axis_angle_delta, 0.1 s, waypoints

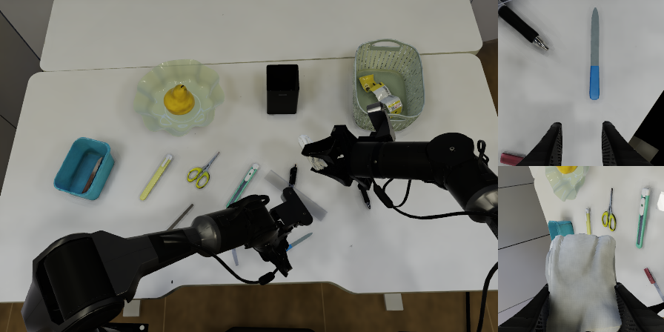R 317 -72 236, 26 81 -52, -30 -44 -85, 37. L 204 1 76, 9 -13 -99, -83 -56 -1, 25. Camera 8 1 887, 41 6 -91, 4 -100 -5

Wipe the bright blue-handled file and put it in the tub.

right position: 0.0 0.0 0.1; rotation: 0.06 0.75 0.66 0.5; gripper: 0.0
left position: -0.2 -1.8 -0.1; rotation: -0.96 -0.29 0.00 1.1; gripper: 2.6
